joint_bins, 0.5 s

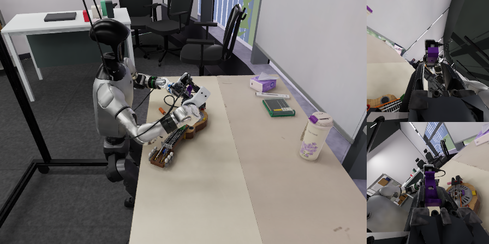R joints -55 -47 18 11 81 62 50, 292 -15 218, -2 100 -2, 72 0 -69, 22. L joints -21 42 -19 -12 -95 20 -36, 282 30 204, 37 -84 39, -72 0 70, 33. Camera 257 -963 768, 1 81 -59, 100 -2 0

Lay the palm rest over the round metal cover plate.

128 128 128 128 128 128 128 23 121 113 133 128 133 137 140 105
